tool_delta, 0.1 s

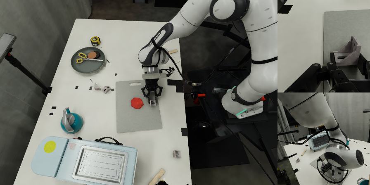R 88 905 431, 7 58 -81, -100 0 -8, 41. Camera 930, 0 88 48, 100 0 0

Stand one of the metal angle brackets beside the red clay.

R501499500501500499466
